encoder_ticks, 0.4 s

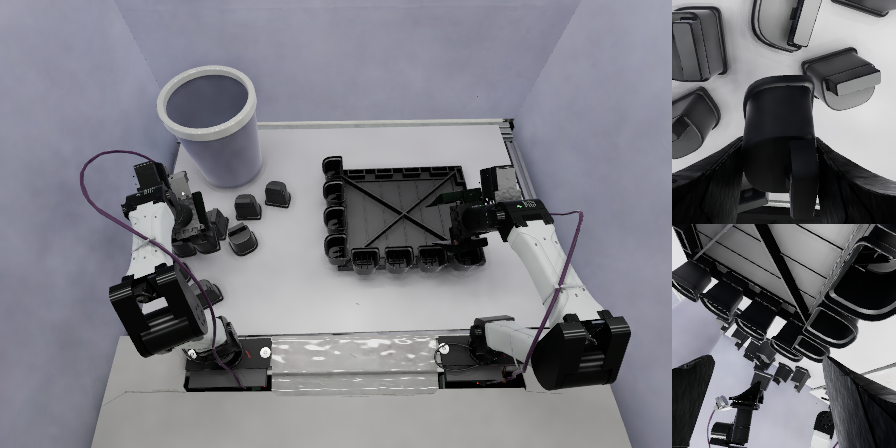R joints 5 66 56 -51 -17 86, 263 -199 187, 43 31 -85, -86 -15 -49, 85. L joints 21 80 62 -50 9 3, 275 389 138, 41 -1 -91, 26 -96 12, 49. Camera -169 45 960, 49 0 -87, -2 -100 -1
2101,2794,2685,1463,1855,3023,85,2286,2958,2755,1483,2149,2084,49

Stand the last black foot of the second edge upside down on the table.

2024,2895,2723,1271,2066,3012,86,2268,3083,2683,1580,2064,2046,5
